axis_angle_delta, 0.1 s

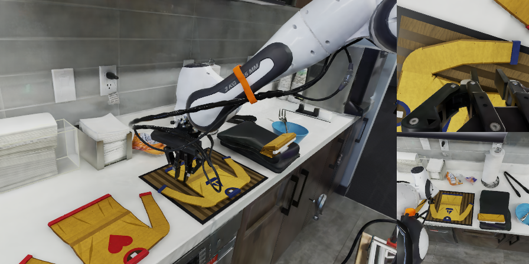R 610 75 68, 2 2 -100, 98 18 2, 27. Camera 181 638 538, 52 -75 -41, -79 -60 11

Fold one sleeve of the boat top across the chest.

position: 5.1 3.2 -0.6; rotation: -0.12 0.15 0.98 7.8; gripper: 2.2
